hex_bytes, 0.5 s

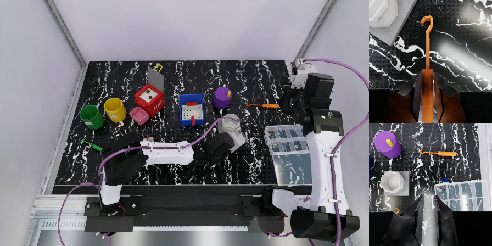R 340 664 471, 0 58 81, 100 0 0, 11. L 146 887 379, 56 70 43, 50 13 -86, 16. Camera 952, -1 86 51, 100 1 0

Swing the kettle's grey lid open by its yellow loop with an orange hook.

800800800800800800E177BB88D93A7CF7F67C0FFF
